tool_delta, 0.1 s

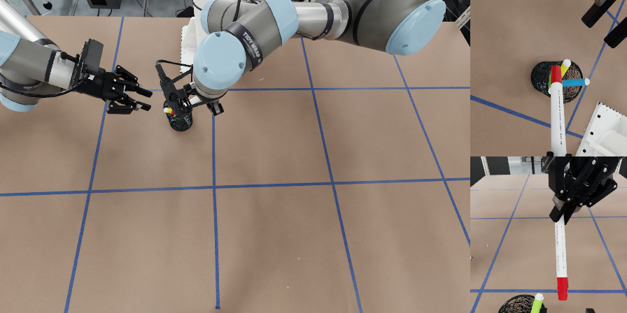R -209 585 426, 82 58 4, 5 0 -100, 42. L -51 559 433, -15 87 47, -44 -49 75, 15. Camera 807, 5 91 41, 100 -6 0

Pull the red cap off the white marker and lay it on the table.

R498500530500500500501 L499500500500500500485
